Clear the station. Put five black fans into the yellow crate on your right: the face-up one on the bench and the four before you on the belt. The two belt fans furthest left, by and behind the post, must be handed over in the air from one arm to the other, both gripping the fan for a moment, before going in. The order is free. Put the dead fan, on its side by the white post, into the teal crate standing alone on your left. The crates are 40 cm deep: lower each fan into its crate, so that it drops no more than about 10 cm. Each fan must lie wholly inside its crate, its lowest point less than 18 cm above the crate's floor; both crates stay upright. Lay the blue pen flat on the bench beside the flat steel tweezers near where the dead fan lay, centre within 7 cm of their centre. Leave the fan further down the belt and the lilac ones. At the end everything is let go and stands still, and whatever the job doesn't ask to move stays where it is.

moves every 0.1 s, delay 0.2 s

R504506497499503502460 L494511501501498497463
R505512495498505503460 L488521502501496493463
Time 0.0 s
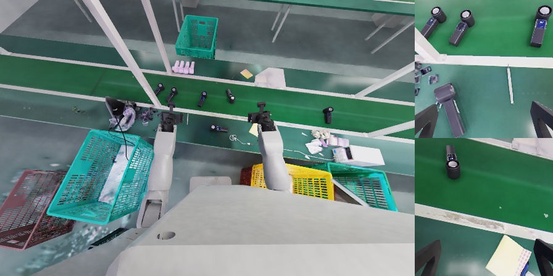C571 R592678361509563577599485501089e583646210 L447680361493563577599515497089e453646210 E500571

R506517492497507504460 L483531500500493491476
R504520490496507505475 L482533499498492491500
R502519490496507505492 L487529501498493492500
R503520489496508505500 L486527501497493493500
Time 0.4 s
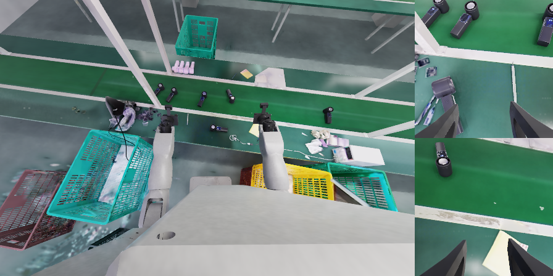C571 R597681359513565575599487494036e580646210 L441688360493564576600507503050e455646211 E500571

R507520488495509505500 L483527500495491494500
R506520488495508506500 L482528499494491494500
R506522487494509506500 L483528498492491494500
R509523485494510505500 L483529497490490495500
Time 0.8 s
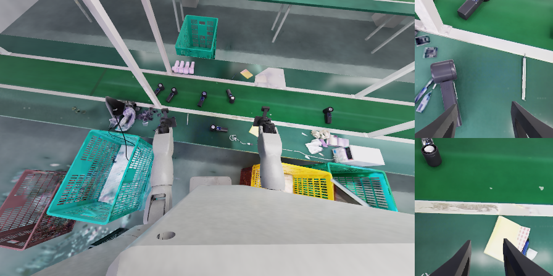C571 R600688355516570569598493484030e574646210 L434700360490569572599499514052e459646215 E500571

R504519488495508504500e495500500 L486521498492492497500
R503517489495507505500e499500500 L489518499492493497500e499498517
R506516488494506504500 L489518497491493497500e496498517
R511516488494507503500 L488517498491494498500
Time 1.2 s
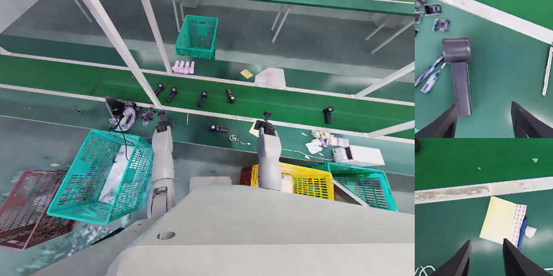C571 R604697349519576561596498472030e569646211 L427711358485578561596497527052e462646222 E500571

R504511493497505502500 L490509500495497499500
R498508496498504502500e502500500 L491506500496497499500
R497507496498503503500e506500499 L492507499495497499500
R502508494497503502500 L493508497495497499500
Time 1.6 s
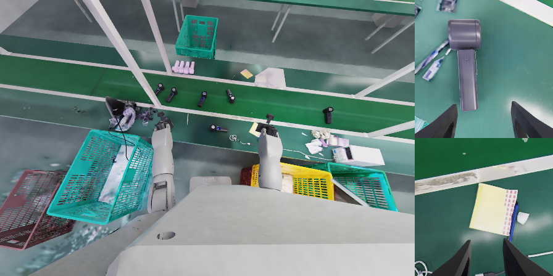C571 R610702345522581555593499464030e568646211 L424716357484584552594497533052e461645227 E500571

R508507493497503500500 L496505500497497499500
R503506495497503501500e507500499 L497505500497497499500
R500505496498502501500e509500499 L497505500497498499500e493499505
R499505497498501501500 L498505500497498499500e491499504
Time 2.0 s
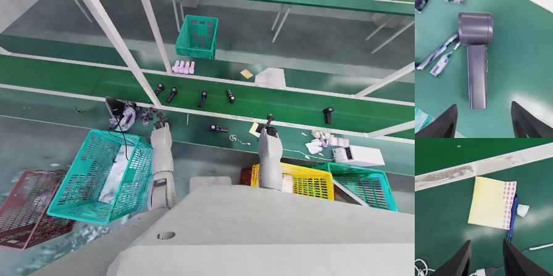C571 R611704343523583551591500459030e569646211 L420719356482587546593500537052e461645230 E500571

R505505495498502500500 L494504499497498499500
R502504497 L492502499
R498502499e506500499 L496499501
R497501500e506500498
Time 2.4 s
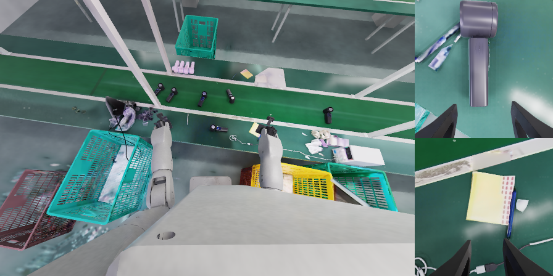C571 R612706341523584549590500457030e571646211 L420722355482589542592500540052e460644232 E500571

R498501501
hold
hold
hold
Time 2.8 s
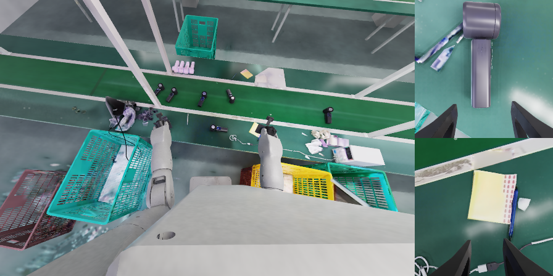C571 R610706342522585548590501457030e572646211 L419722355482589541591500541052e459644232 E500571

hold
hold
hold
hold
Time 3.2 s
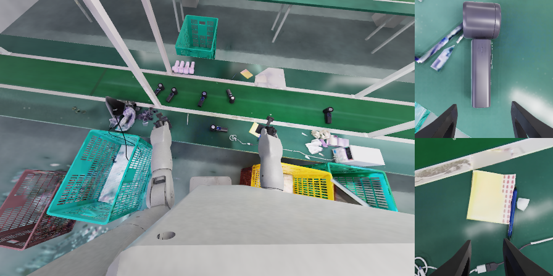C571 R611706342522585548590500457030e572646211 L419722355482589541591500540052e459644233 E500571

hold
R501502499 L497511504
R502504499499501500500 L495521508
R502506499 L491530513
R501506499499501501500e511500500 L490531516
R500503500e514500498 L493521513
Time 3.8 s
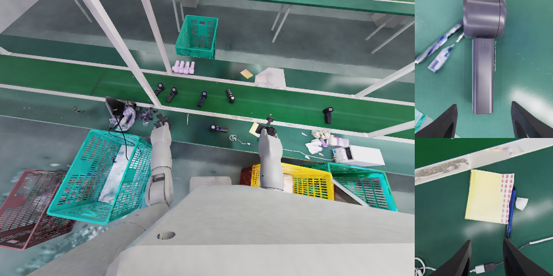C571 R611708341523585547590500457030e573646211 L418727356482590541591500541052e458643236 E500571

R504503500 L494518513
R506506499499501500500 L495522514
R504509499 L495524512
R503509499498501501500e510499502 L495517512
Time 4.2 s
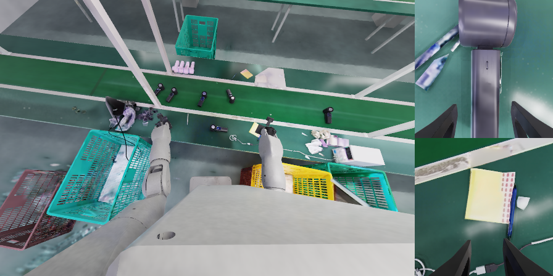C571 R612709341523585547590501456030e576646211 L415737361482589541591499541052e455640246 E500571

R503508500499501501500e512499502 L496508508500500501460
R506508500499501501500 L498500505500500501460
R506509499499502501500 L501498503501501501461
R504511499498502501500 L501500500501500501469
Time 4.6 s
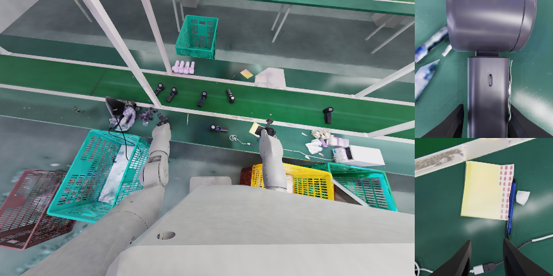C571 R613713340522587545589501454030e579646212 L414744364482590540591500541035e452636255 E500571

R504512500e510499504 L501500500501500501469
R504512500499502501500e513499504 L500499502501500501469
R508512499498502501500 L500487500
R509512498498502501500 L500475500
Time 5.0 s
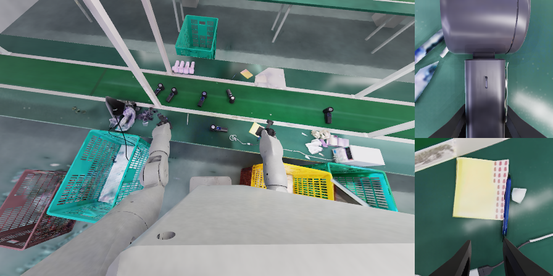C571 R615718339522588542588501452030e580646213 L414744364482590540591500541032e453636255 E500571

R505510500499501501500 L499465496
R503509500499501501500 L498467487501500500490
R503508500499501501500 L498471485
R503508501499501502500e512498504 L496477478502500500490
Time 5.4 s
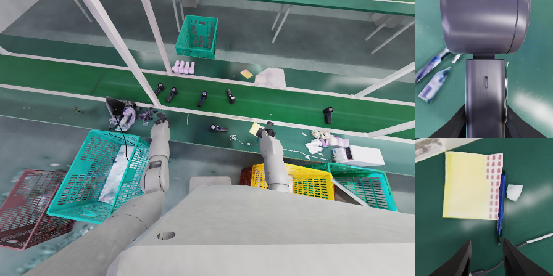C571 R618723338523589539587499450030e583646215 L413734364481589541592501540032e453639248 E500571

R503507501499502502500e514498504 L496478474503500500490
R507507500 L494475472504500500490
R507507500499501500500 L493477470503500500490e492507457
R504508500 L493476471502500500490e491505459
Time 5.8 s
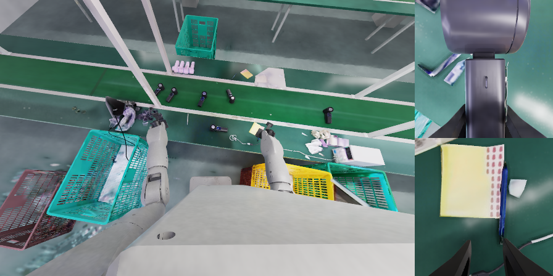C571 R618726338521590538586501448030e586645216 L410723356480587544591501540032e454643234 E500571

R503508500499501501500 L490475471502500502490
R504508500499502501500 L487473472503500502490
R503508501e509498505 L490473473504500501490
R502508501499501501500e511498505 L491474472503500501490
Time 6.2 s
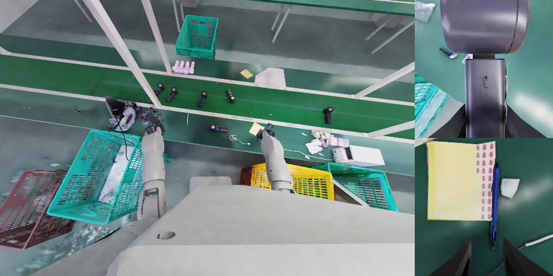C571 R621730337523591535585500447030e587645218 L408714345480586546591500541032e452645218 E500571

R505508499498501501500 L492474472503500501490e488498463
R507508499 L492474472e486496463
R504507500 L489475474502501502490
R502504501500501501500 L491484482
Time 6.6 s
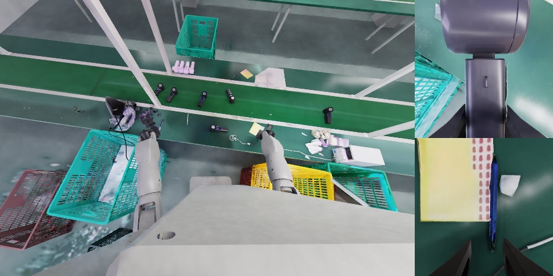C571 R622733337522592533584500446030e590644219 L405704335479584550591498541032e450645206 E500571

R501504501 L495487486502500501490
R499503502499501501500e507498503 L496487488
R499503501e509498503 L497485488e486495481
R503502501 L497489489502500500490e483494483
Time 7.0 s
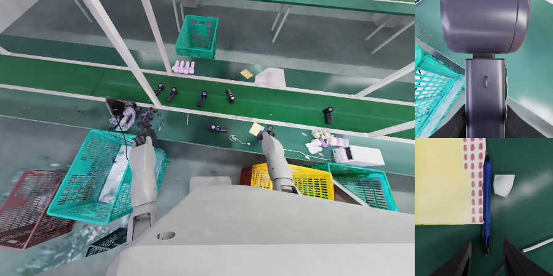C571 R623735336522592532583500444030e591644221 L402697328477582552591500540032e447644196 E500571

R504501501 L495491491
R502502500 L495492493
L498493495
R500501501 L499492496e485495491
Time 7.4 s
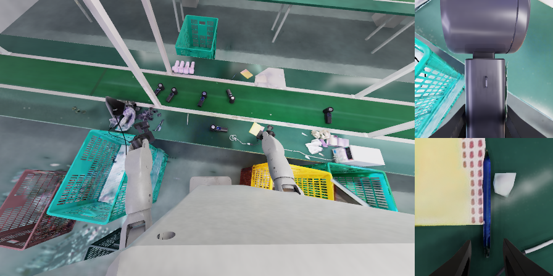C571 R624737336522592531583500444030e593644221 L401694324477582553591499541032e442642191 E500571

R500501502 L498493495e481493489
R500501502 L495492495501501501490
Re507498501 L495495497
Re507498501 L499497499
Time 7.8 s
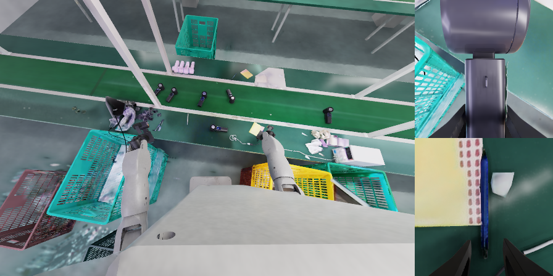C571 R624737336522592531582500443030e593644222 L401692322478582554592498540032e439641188 E500571

L500498501
R502499501 L501498502
L501498501
L501498501
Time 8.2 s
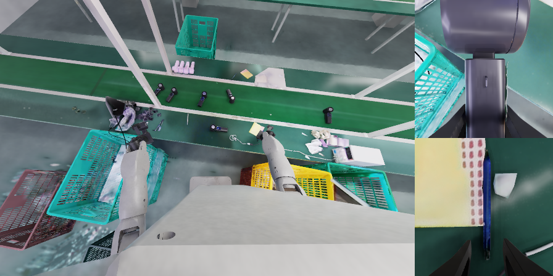C571 R624737337521592532583500444030e594643222 L400691321478582553592499540032e438640187 E500571

L500498501
hold
hold
hold
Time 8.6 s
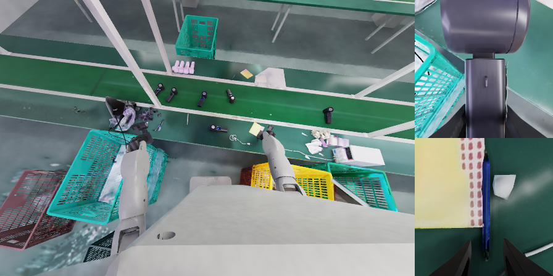C571 R624737337521592532583500444030e595643222 L400691321477581554592499540032e438640187 E500571

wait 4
R500503500499501501500
R500506500
R500507501
R499507502
R499507502
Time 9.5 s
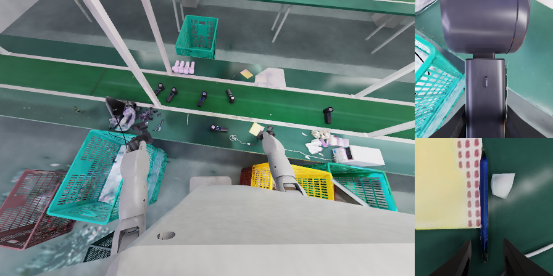C571 R625739337521593531582500443030e595643223 L400691321477581554592499540032e438640187 E500571

R498507502
R499507502
R499505502
R499504501
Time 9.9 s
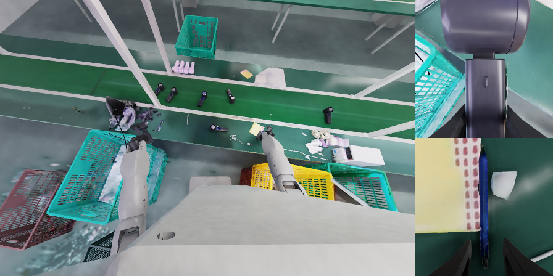C571 R625742337521593530582500443030e595643225 L400691321477581554592499540032e438640187 E500571

R499504501
R499505501e504498503
R499505501e504498503
R501504501
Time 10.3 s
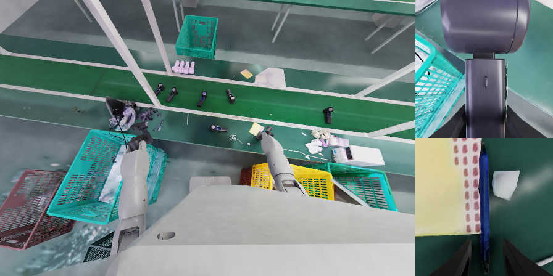C571 R625744337521593530582500443030e595643226 L400691321477581554592499540032e438640187 E500571

R502504501
R501504501
R500504501
R500504501
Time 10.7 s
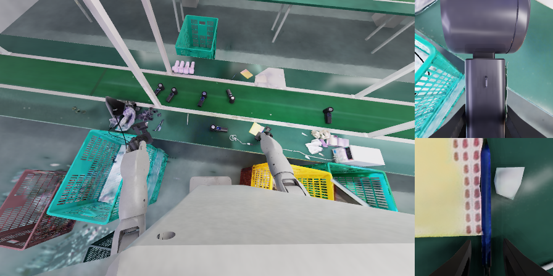C571 R625746337521593530582500443030e595642227 L400691321477581554592499540032e438640187 E500571

R499505501
R499502501
R500500500
R500500500500500500500
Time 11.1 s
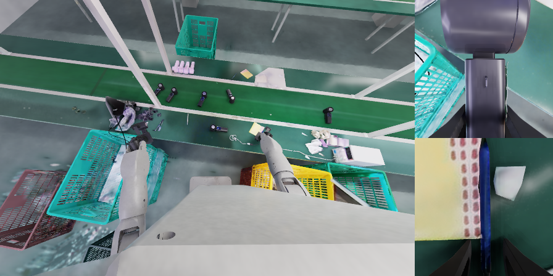C571 R625747337521593530582500443030e595642228 L400691321477581554592499540032e438640187 E500571

hold
hold
hold
R498500498
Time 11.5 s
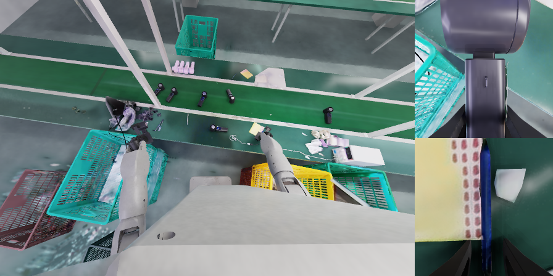C571 R625747338521593531582500443030e595642228 L400691321477581554592499540032e438640187 E500571

R497499498
R497499498500500500470
R498500498500500500470
R499501498500500500483
R500501499500500500493
R499501499499500500493
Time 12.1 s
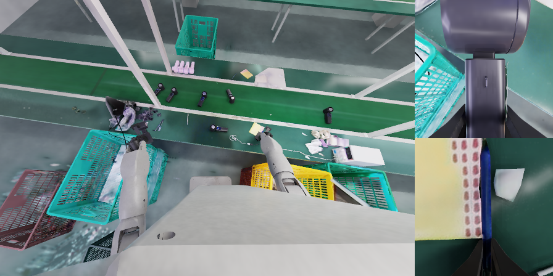C571 R625746337521593531582500443008e595642228 L400691321477581554592499540032e438640187 E500571

R499500499499500500493
R499490500
R499480500
R499467500
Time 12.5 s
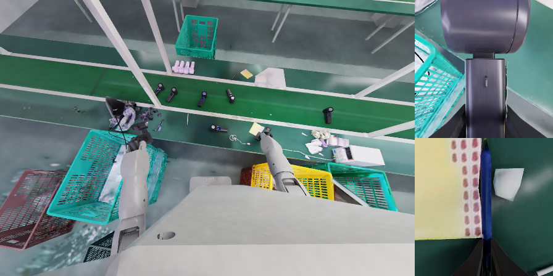C571 R625746337522593530582500443008e595642227 L400691321477581554592499540032e438640187 E500571

R499460500
R499454499
R498451499
R496470500
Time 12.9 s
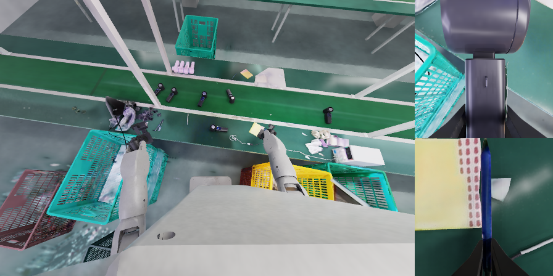C571 R625732337522593530582499442008e596643222 L400691321477581554592499540032e438640187 E500571

R495491500e504499495
R496504498e505499498
R498503498
R505500499
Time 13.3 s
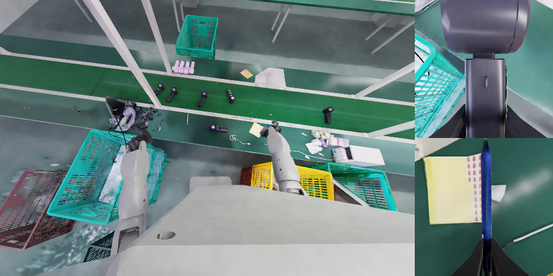C571 R624722338521593531582501443008e596643218 L400691321477581554592499540032e438640187 E500571

R505499500
hold
hold
hold
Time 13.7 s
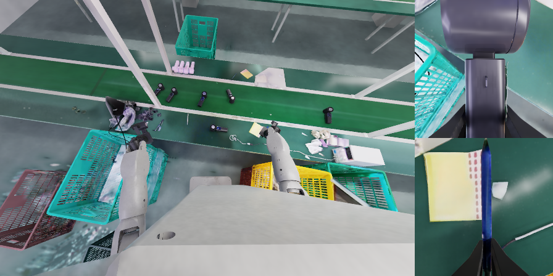C571 R624722337521593531582500443008e597643218 L400691321477581554592499540032e437640187 E500571

hold
B502505500
B503509501
B505514501
B507517500
B508519500
B508519500
